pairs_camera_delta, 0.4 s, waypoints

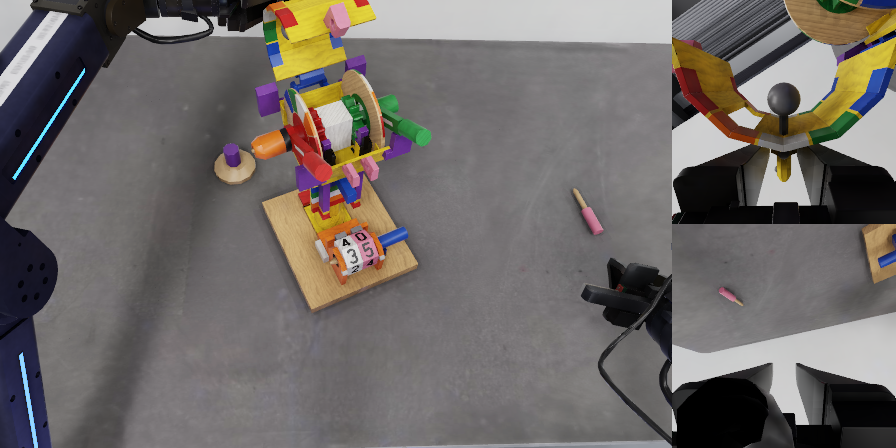R 300 48 523, -1 -42 91, -97 -22 -11, 20. L -42 -255 549, 97 -11 23, -23 3 97, 21. Camera 700, 2 -51 -86

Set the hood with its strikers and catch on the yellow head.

R: position x=+0 y=+0 z=+0 grip=+1 | L: position x=-1 y=+2 z=+7 rotation rx=-0.2 ry=-0.1 rz=-0.1 grip=-21
